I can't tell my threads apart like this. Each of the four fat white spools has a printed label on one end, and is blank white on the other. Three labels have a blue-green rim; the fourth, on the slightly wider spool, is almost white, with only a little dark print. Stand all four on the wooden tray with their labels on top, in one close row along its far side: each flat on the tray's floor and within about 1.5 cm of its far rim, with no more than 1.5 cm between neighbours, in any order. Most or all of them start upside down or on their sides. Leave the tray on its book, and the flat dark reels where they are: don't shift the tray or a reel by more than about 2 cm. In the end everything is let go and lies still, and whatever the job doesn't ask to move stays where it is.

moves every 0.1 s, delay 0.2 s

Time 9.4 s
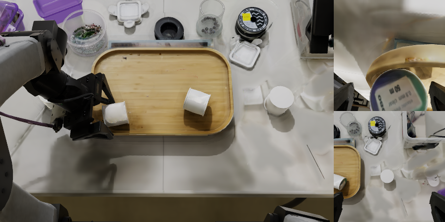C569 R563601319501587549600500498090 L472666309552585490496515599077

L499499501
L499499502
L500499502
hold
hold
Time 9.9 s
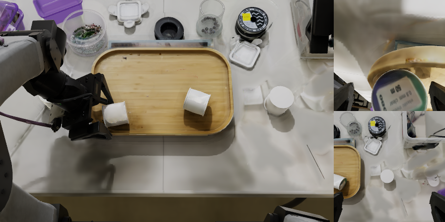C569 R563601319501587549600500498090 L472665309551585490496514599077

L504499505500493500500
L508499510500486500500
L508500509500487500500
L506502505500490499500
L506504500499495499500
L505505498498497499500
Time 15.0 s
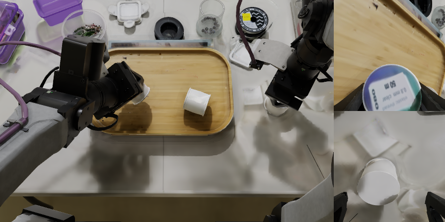C569 R563661326501600503552497585081 L484657328539574555580443520046

R498501493496499500500 L509474543543517527490
R498501493497499501500 L510472544543517528490
R499501495 L511473545542515529490
R500501497 L511475545541514530490
R500501498 L509487538532510523490
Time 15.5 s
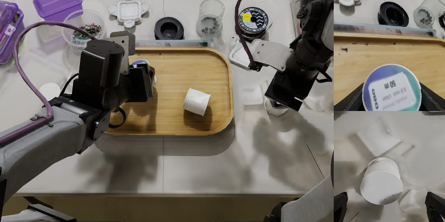C569 R562661325501600501550498586081 L488659337535563569594472479046

L506498530523506516490
L502492523518502508490
L500486517514500504490
L498486512510498502490
L498486510508498501490
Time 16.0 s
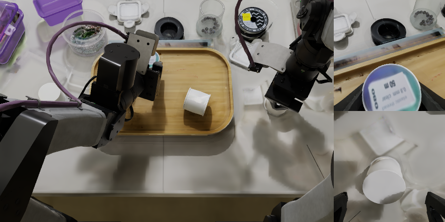C569 R562661324501600500550499587081 L491662344532556577593496464046

L498486510508498500490
L499486510508498500490
L499486510507498499490
L500487509506498499490
L501489507505499498490
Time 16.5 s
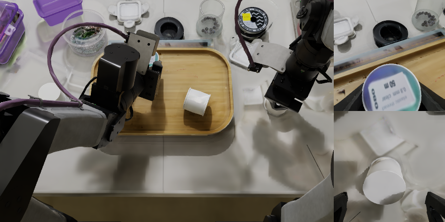C569 R562661324501600500550499587081 L490662345530554579594499465046

L501492505503500499490
L502495503
L501497502
L501498502
L501498501
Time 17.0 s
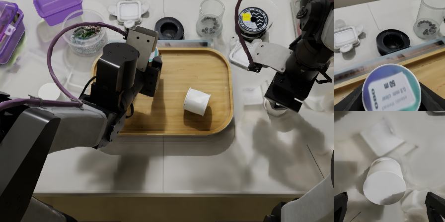C569 R562661324501600500550499587081 L491659346530550581594500465046

L502498501
L502498501
L501499501
hold
L500502498
L500502498
L500502498
L500502498
L500502498
L499502499
hold
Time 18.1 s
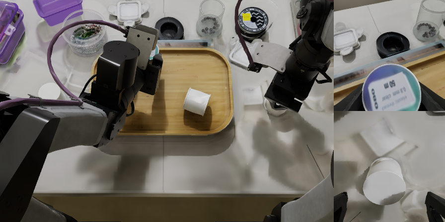C569 R562661324501600500550499587081 L491659347530550581594500465046

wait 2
R501513500 L501503501501500499490
R502527500501500499500 L501506503
R501535498500500499500 L501510503
R501535498499500499500 L501511502
R502520504 L501506502
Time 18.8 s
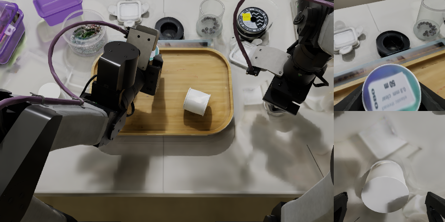C569 R562668322500600498550501587081 L491661347530551581594500465046

R503509506
R503501505503501499500
R502499503
hold
hold
